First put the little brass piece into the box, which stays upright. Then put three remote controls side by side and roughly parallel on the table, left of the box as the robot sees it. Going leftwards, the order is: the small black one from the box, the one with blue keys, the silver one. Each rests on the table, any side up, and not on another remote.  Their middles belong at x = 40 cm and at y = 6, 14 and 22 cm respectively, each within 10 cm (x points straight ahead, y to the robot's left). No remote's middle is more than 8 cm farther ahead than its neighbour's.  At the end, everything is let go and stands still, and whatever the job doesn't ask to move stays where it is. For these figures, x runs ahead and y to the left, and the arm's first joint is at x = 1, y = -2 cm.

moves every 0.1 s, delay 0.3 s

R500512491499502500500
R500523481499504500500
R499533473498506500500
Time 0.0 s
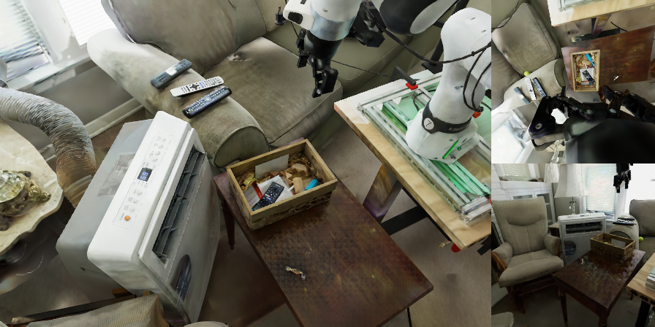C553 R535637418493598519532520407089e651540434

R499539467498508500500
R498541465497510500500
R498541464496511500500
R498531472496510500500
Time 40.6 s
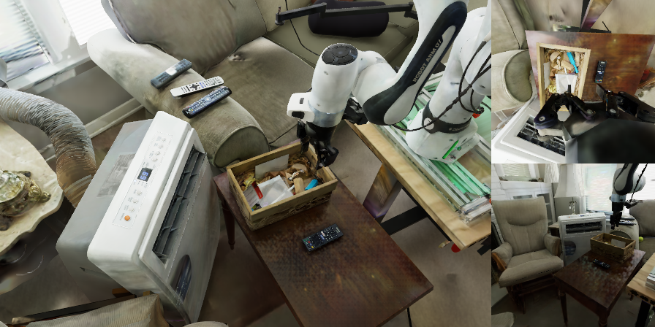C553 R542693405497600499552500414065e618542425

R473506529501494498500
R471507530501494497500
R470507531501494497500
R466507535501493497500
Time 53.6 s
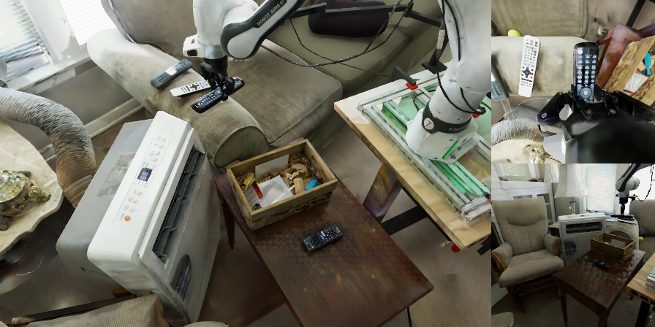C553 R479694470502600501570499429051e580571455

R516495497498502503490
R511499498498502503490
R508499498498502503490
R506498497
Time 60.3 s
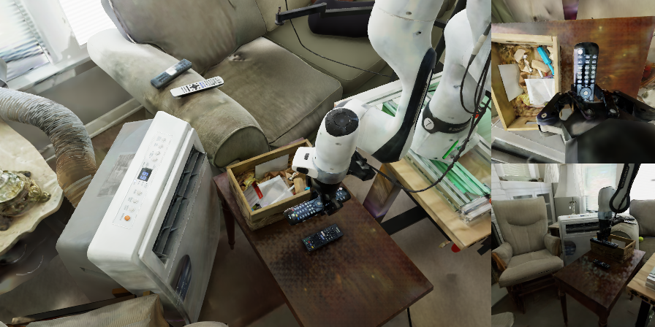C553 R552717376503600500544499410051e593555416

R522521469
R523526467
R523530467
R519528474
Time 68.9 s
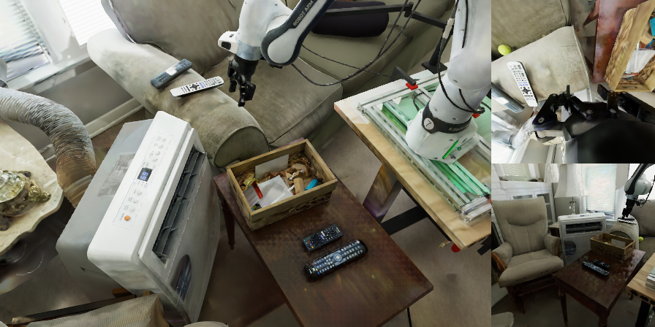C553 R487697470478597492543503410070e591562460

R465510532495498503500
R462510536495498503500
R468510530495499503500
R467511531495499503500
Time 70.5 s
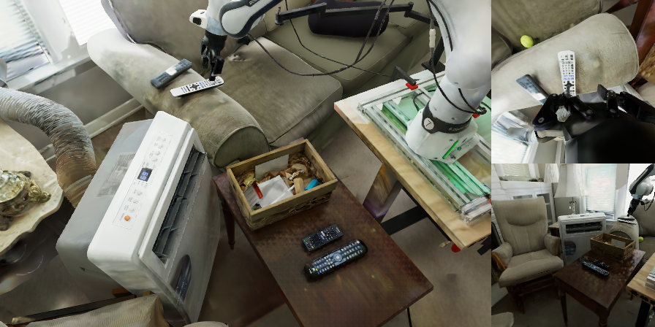C553 R461701506475596489543501410070e579590475

R484514512
R486514511
R487514511
R488514511
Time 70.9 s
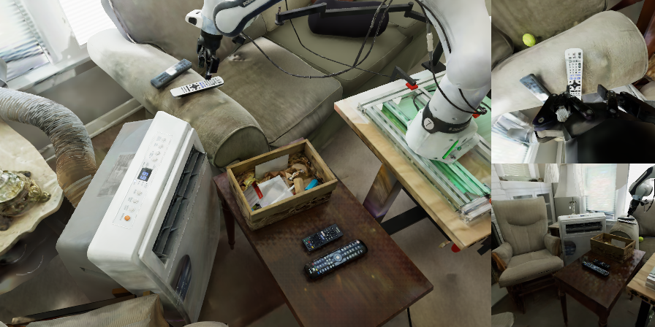C553 R458703510475596489543501410070e577596476

R490513509
R492512507
R494511505
R495510504
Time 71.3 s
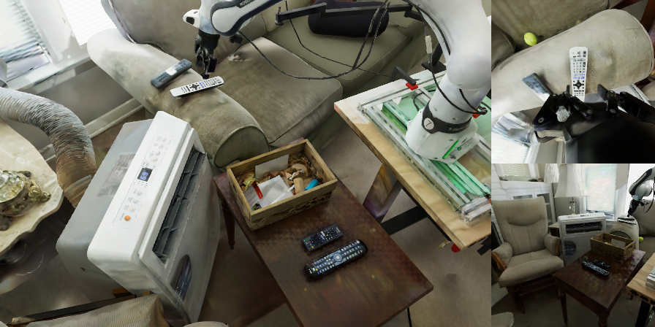C553 R456704512475596488543500410070e575600476

R495507503
R495503503
R496499501
R497497500
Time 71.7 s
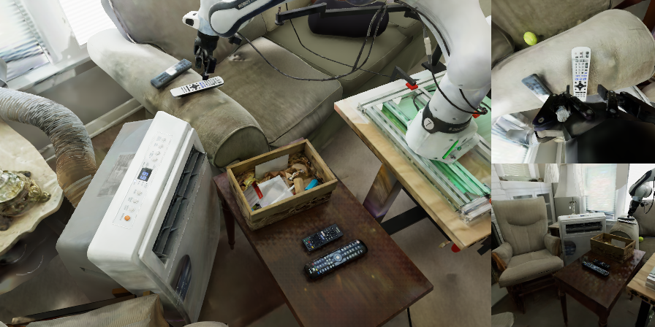C553 R455707513475596488545500411070e574603476

R499496500
R501497499
R502499499
R503500499
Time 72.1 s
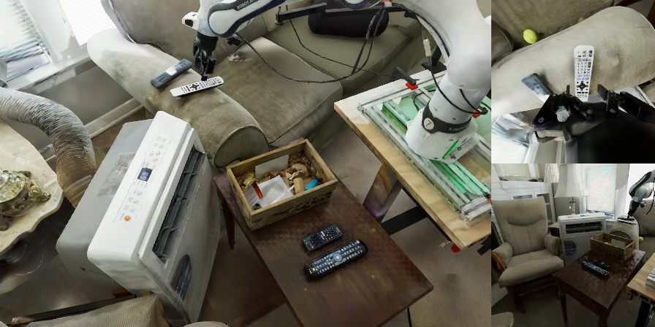C553 R454707513474596487545500411070e574605476

R503500499
R503500499
R502500499
R502500499
R502500499
R502499499
R502499499
R501498500
R501498500
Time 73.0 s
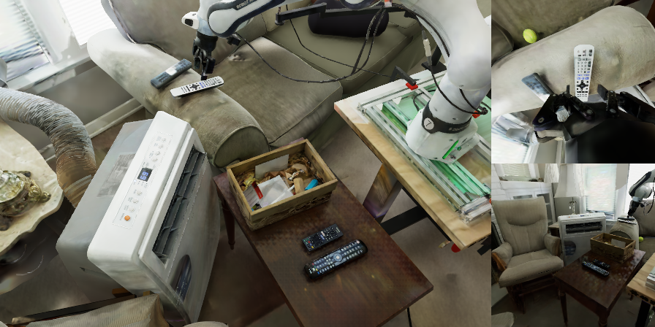C553 R454707513474596487545500411070e574605476

R501498500
R501498500
hold
hold
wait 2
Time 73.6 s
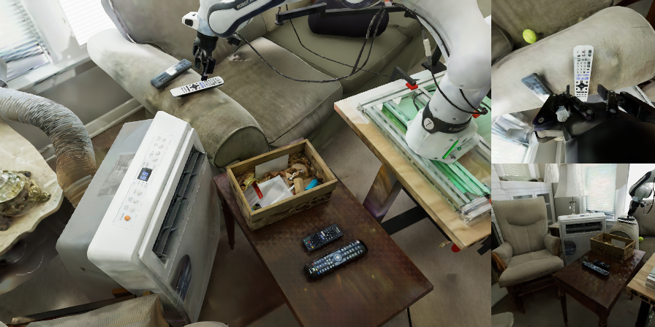C553 R454707513474596487545500411070e574605476

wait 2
R497510499500499501500
R495518497500497501500
R494518497500497501500
R491523497500497501500
R489524497500497502500
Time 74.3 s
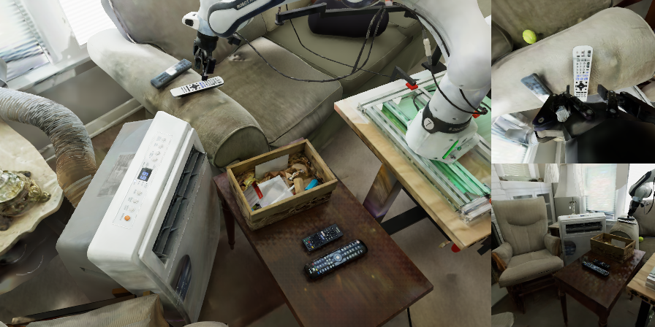C553 R455708512475596486545499411070e574605476

R487522498501498502500
R485521500501498502500
R485519501
R486517502
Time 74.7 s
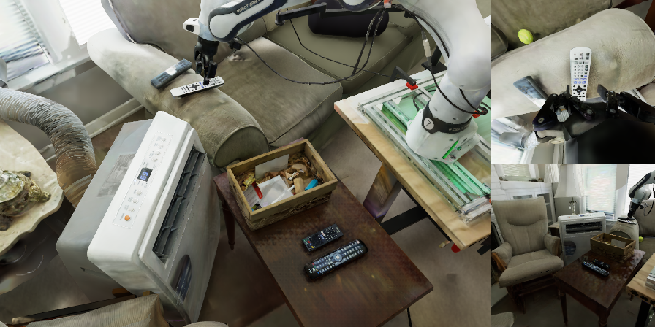C553 R456713510476596485547498412070e573607476

R487516503
R488515503
R489516503
R489515503
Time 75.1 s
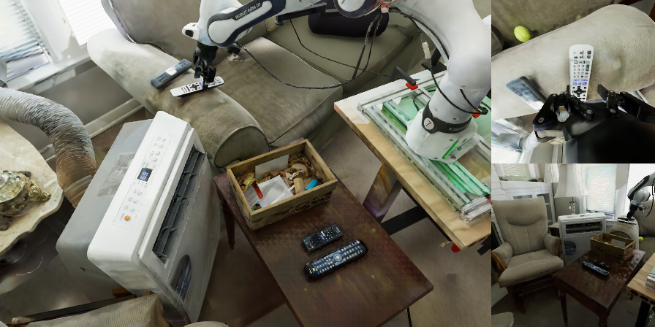C553 R454716509476596485547498412070e572610475

R490513503
R491510504
R492508504
R493507504
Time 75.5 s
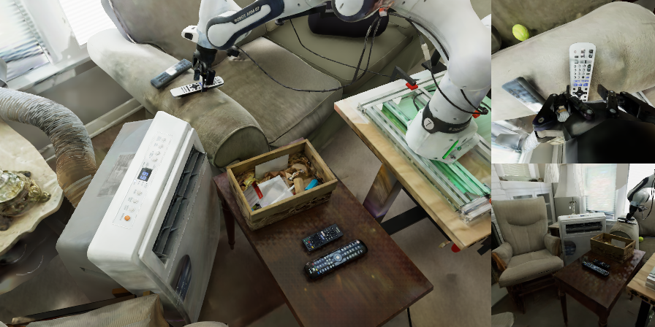C553 R453718509476596485547498412070e572613475

R493507504
R493506505
R493501507
R494496508
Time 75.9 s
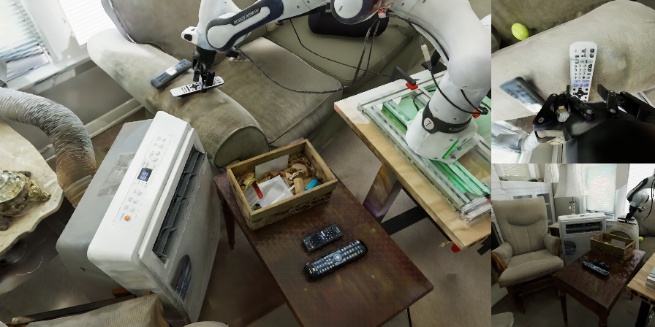C553 R453720508476596484548498412070e571615475

R496492508
R498492506
R500494503
R501498500
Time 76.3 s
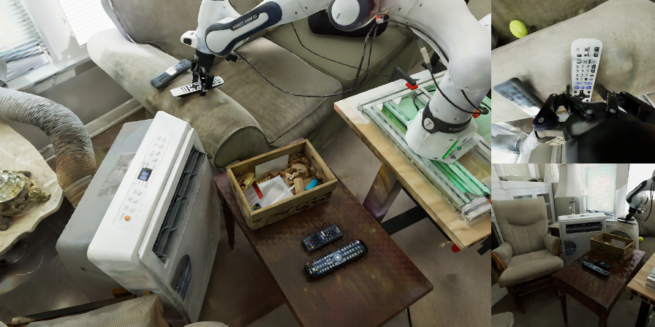C553 R451722509475596485548499412070e570618474

R502500498
R502501497
R502501497
R502501497
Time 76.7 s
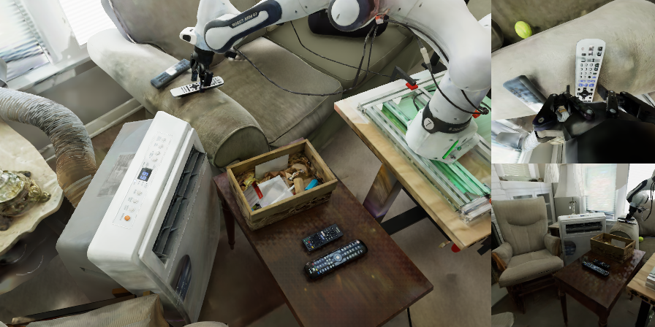C553 R451720511475596486548500413070e570618474

R502501498
R501500498
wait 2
R500498500
R500498500
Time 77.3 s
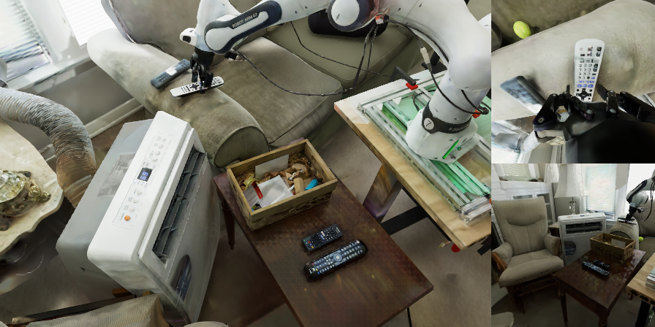C553 R451721510475596486549500413070e570618474

R500498501
R500498501
R501498501
R501498501500501501460
R501498501500501501460
R501499500500501500460
R501499500500500500460
R500500499500500500460
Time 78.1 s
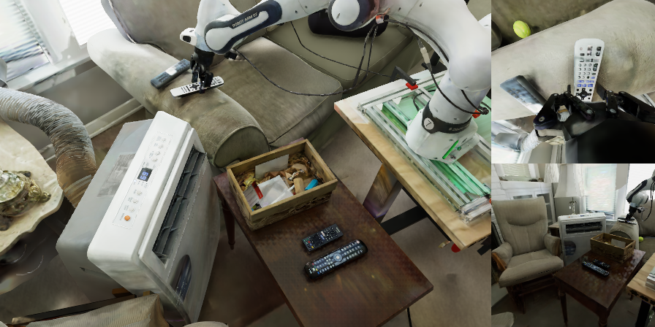C553 R451720510474596486548500412057e571618474

R499500500500500500460
R499500500500500500460
hold
hold
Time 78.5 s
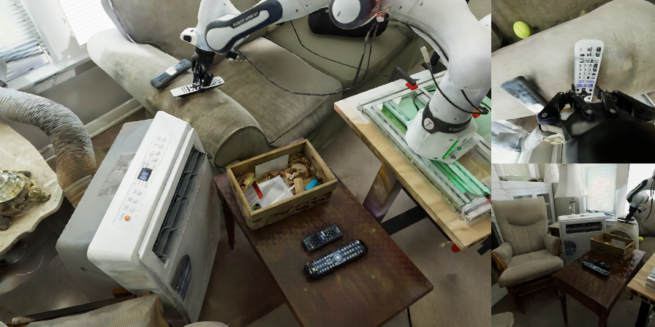C553 R451720510474596486548500412048e571616474

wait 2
R500489499
R501478498
R508464490
R517454482
R531450469
R544450459
R554453451
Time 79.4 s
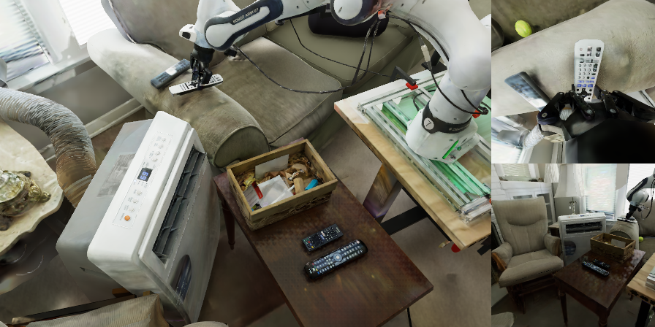C553 R451714508473595486548500412048e572609474

R561455448
R552469461
R551468462
R549465462
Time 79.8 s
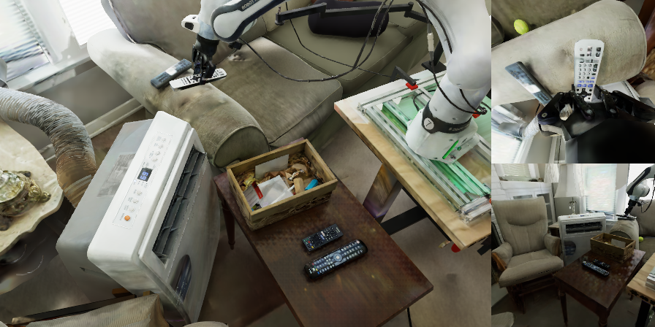C553 R458700497473595486549501413048e578590474

R537472471
R526479482
R514486493
R506492499
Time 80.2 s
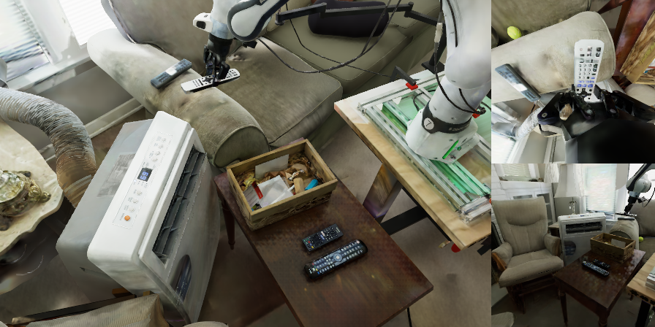C553 R470692485475596486550500413048e586574470

R500495501
R496497501
R495498500
R495499500
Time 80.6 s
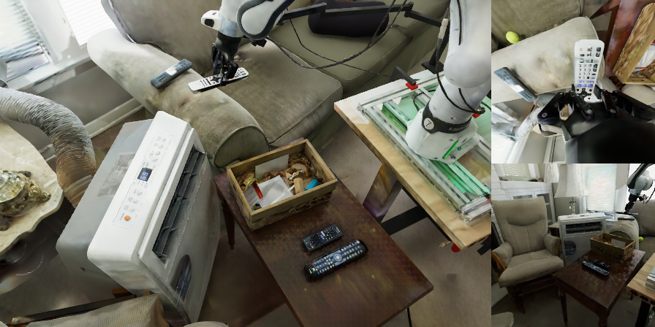C553 R475689484475596486548500412048e589568468

R495500500
R496500501
R496500501
R496500501
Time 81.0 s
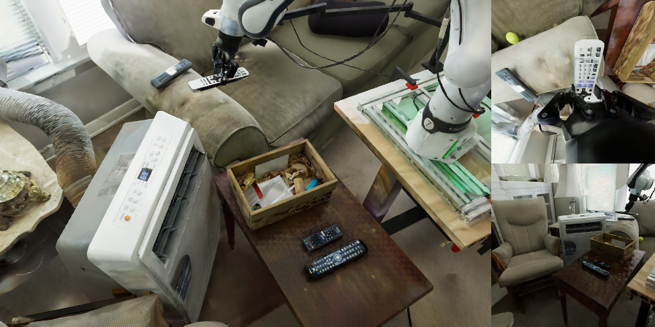C553 R475689483475596486547500412048e590567467

R497501501
R498502500
R498502500
R499503499
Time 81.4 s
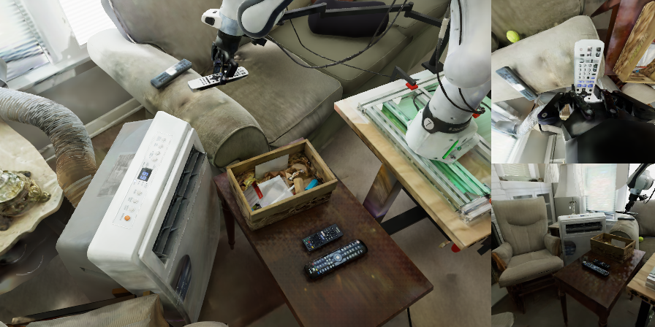C553 R474688484474596486548500412048e590567467

R499503499
R499503499
R499502499
hold
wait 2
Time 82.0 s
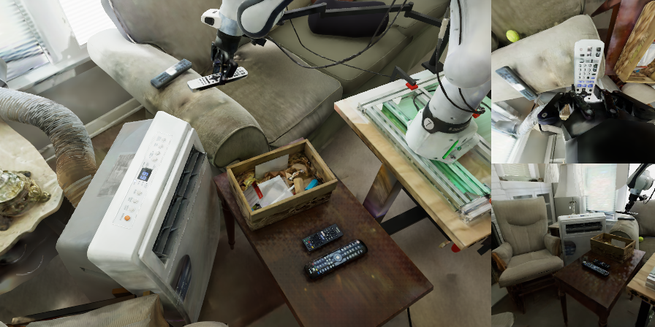C553 R474689484474596486548500412048e590568468

hold
hold
hold
hold
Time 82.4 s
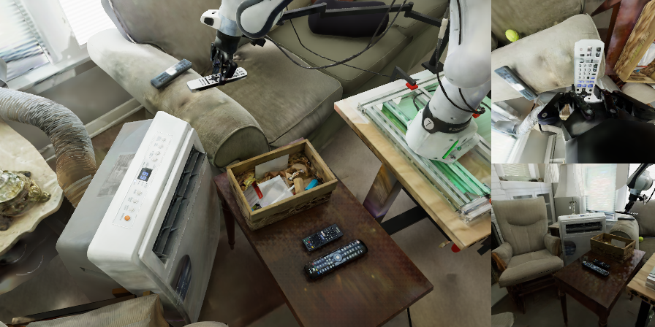C553 R474689484474595485548500412048e589568468

hold
R509502489
R518505477
R524507468
R530506462
R534504460
R538502460502503500490
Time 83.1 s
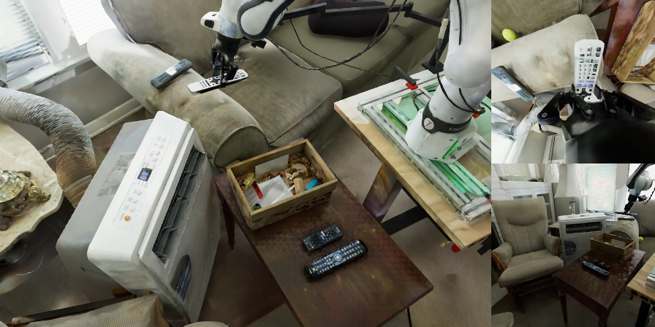C553 R476691479475596484549498413048e590567467

R532498471502504500490
R533498471503504500490
R533498470503505501490
R536500465502505501490
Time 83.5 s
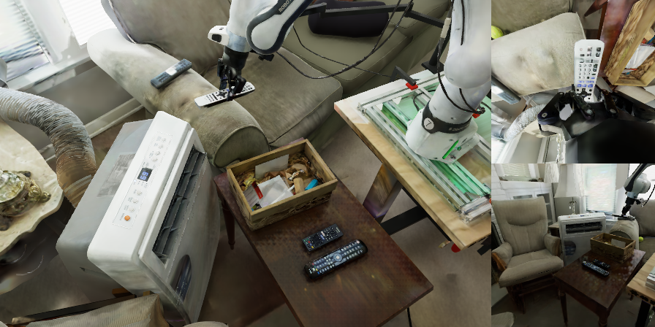C553 R483695467476596483551497414048e591564464

R530498471502504501490
R531498471502504501490
R532498470502504501490
R535500465502504501490
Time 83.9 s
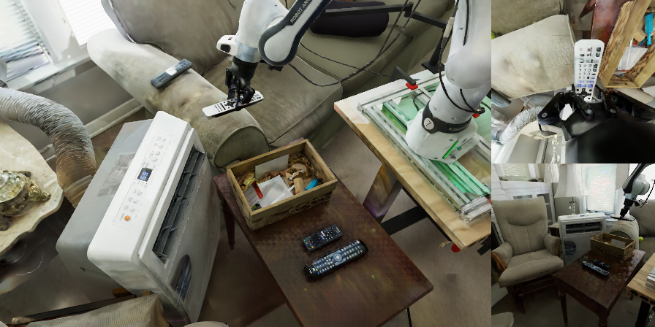C553 R489697458476596484550497413048e593561460

R530498472502504501490
R530498471503504501490
R531498470503504501490
R534499466503504501490
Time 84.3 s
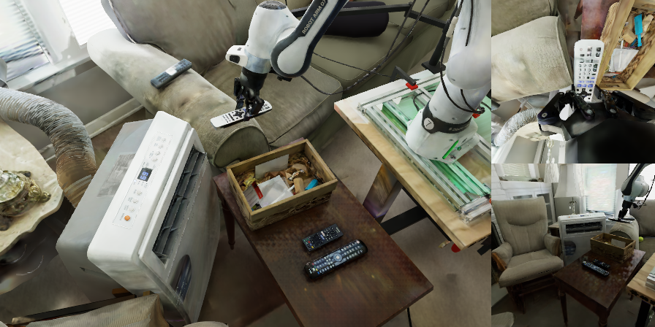C553 R496699449477596484550497413048e594558456

R529497475503504501490
R530498475503504501490
R530498475503504502490
R533499470502504502490
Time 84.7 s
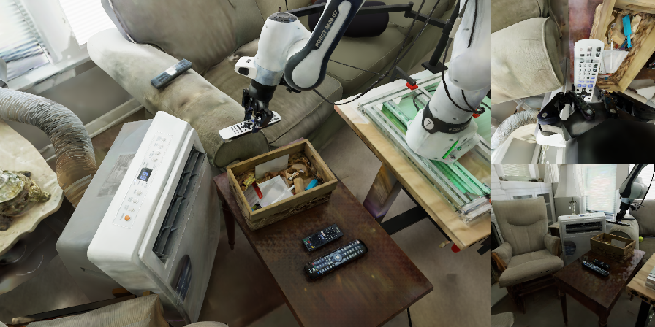C553 R503701438478596484549497413048e594556452

R528498476502504502490
R529498475502504502490
R530498474503504502490
R532499469503504502490
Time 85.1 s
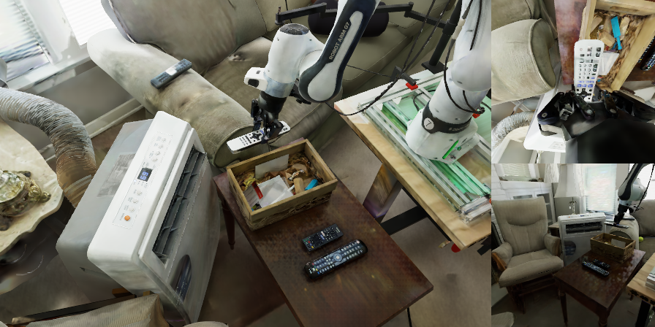C553 R510703429478596484549497413048e594554447

R527496475502504502490
R527496474502504502490
R528496474502504502490
R531498470502504502490
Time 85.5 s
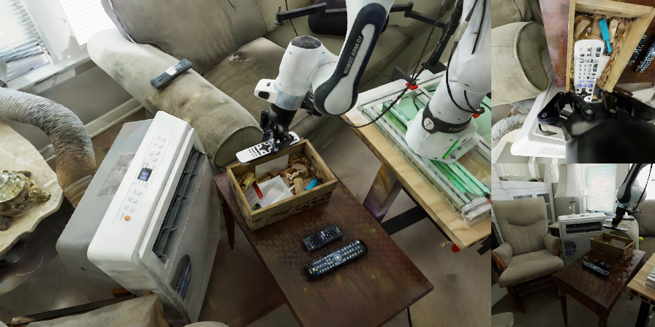C553 R517705420478597486548498412048e594554441

R526496476501503502490
R527496474501503502490
R528496474501504502490
R531498470501504502490
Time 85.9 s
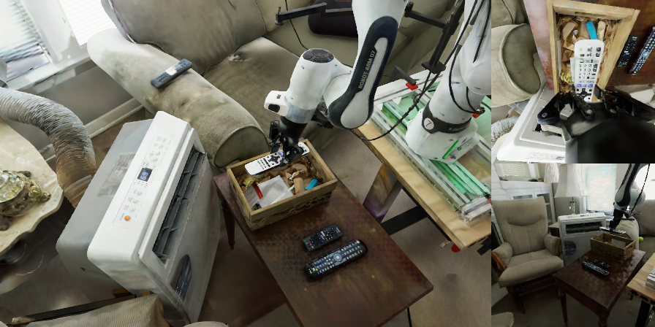C553 R524707410479597487548498412048e594553434

R526496475501504502490
R526497474500503503490
R526497474500504503490
R529499471500504502490
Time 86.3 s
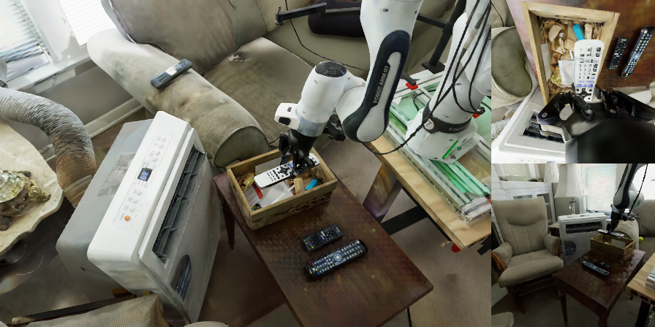C553 R531710401480597487547498412048e594553427

R524499477500503502490
R525500474500503502490
R525503474500503502490
R527506470500504502490
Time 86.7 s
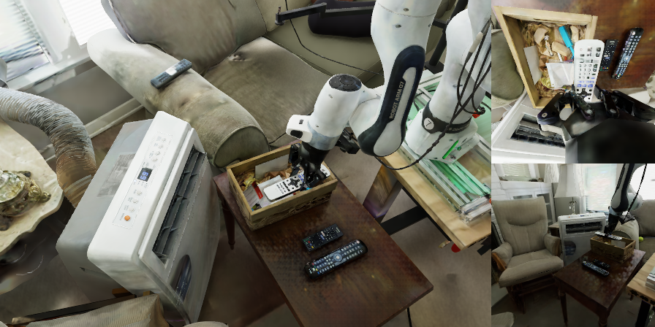C553 R537711392480597488547499412048e595553419

R522505477500503502490
R522508475500503502490
R522510475501504502490
R524512471501504502490
